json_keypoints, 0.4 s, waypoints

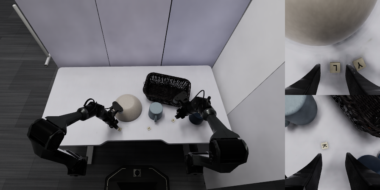R 260 -255 117, 29 19 -94, 58 -82 1, 36. L 234 140 37, 14 -15 -98, -74 -67 0, 39. Camera -142 -29 946, 53 -1 -85, -1 -100 0
{"right": {"points": [225.8, -277.6, 229.6, 244.1, -231.8, 116.7, 276.2, -277.4, 117.2]}, "left": {"points": [217.7, 157.7, 154.4, 212.6, 120.4, 36.7, 255.9, 159.9, 37.0]}}

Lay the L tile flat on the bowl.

{"right": {"points": [230.9, -256.2, 170.8, 237.5, -207.6, 57.6, 278.9, -247.0, 57.5]}, "left": {"points": [217.7, 157.2, 154.8, 212.8, 120.7, 37.0, 255.5, 159.6, 37.3]}}
